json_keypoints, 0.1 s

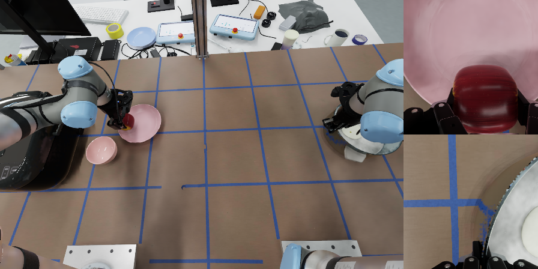R 504 -516 64, 0 -14 -99, 0 -99 14, 7. L 595 346 53, 0 0 -100, -100 4 0, 62. Camera 224 -14 694, 41 3 -91, -3 -100 -5
{"right": {"points": [504.9, -498.7, 182.8, 504.4, -502.4, 62.2, 504.5, -528.9, 66.0]}, "left": {"points": [595.0, 345.3, 173.1, 554.0, 347.4, 53.1, 635.7, 344.2, 53.0]}}

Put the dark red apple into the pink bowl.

{"right": {"points": [505.0, -499.3, 180.1, 504.3, -506.3, 59.9, 504.4, -526.3, 62.7]}, "left": {"points": [595.2, 345.4, 173.1, 574.3, 346.6, 53.1, 615.6, 345.0, 53.1]}}
